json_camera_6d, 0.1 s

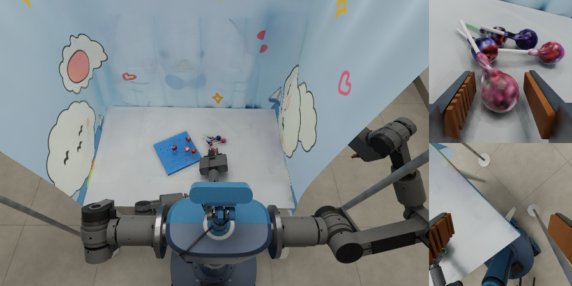R 504 22 979, -3 22 98, 70 70 -14, 68. L -6 43 1372, -1 -59 81, 98 -17 -11, 35. Camera 1229, 2 -50 -86
{"right": {"position": [0.504, 0.022, 0.979], "rotation": [0.710, -0.683, 0.173, 0.704, 0.697, -0.138], "gripper": 0.068}, "left": {"position": [-0.006, 0.043, 1.372], "rotation": [-0.198, -0.790, -0.581, 0.980, -0.167, -0.107], "gripper": 0.035}}

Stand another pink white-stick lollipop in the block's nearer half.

{"right": {"position": [0.504, 0.022, 0.979], "rotation": [0.710, -0.683, 0.173, 0.704, 0.697, -0.137], "gripper": 0.068}, "left": {"position": [-0.006, 0.044, 1.373], "rotation": [-0.205, -0.788, -0.581, 0.979, -0.171, -0.114], "gripper": 0.009}}
